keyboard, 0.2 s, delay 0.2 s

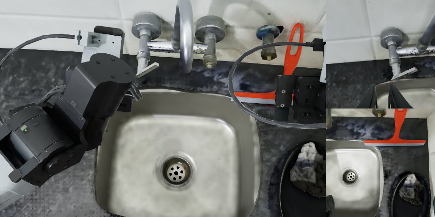R 240 502 225, 2 88 48, 100 0 -5, 98. L -92 517 292, 8 54 84, 99 4 -12, 14. Camera 1023, 0 93 38, 100 0 0

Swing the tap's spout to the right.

L> d18 w3 i2 x14
